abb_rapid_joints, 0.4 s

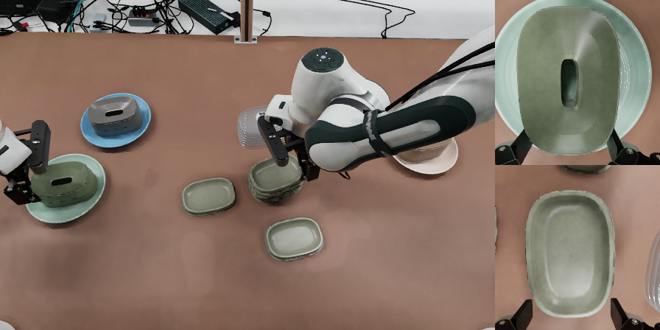R joints 16 30 26 -116 -20 142 -57, 444 -128 56, 0 0 -100, 92 39 0, 88. L joints 6 0 -8 -161 3 160 72, 374 515 54, 0 0 -100, -97 -23 0, 83. Camera 0 0 802, 51 0 -86, 1 -100 1
T_ROB_R: MoveAbsJ [16.2,30.1,25.8,-116.1,-20.2,141.7,-57.3], vmax, fine, tool0;
T_ROB_R: g_MoveTo 88.0;
T_ROB_L: MoveAbsJ [5.6,-0.1,-8.3,-160.7,2.6,159.8,72.0], vmax, fine, tool0;
T_ROB_L: g_MoveTo 83.0;

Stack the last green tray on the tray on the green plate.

T_ROB_R: MoveAbsJ [11.8,23.0,28.9,-123.6,-17.2,142.3,-59.0], vmax, fine, tool0;
T_ROB_R: g_MoveTo 88.3;
T_ROB_L: MoveAbsJ [5.8,1.8,-8.2,-160.3,3.6,161.2,71.0], vmax, fine, tool0;
T_ROB_L: g_MoveTo 70.1;
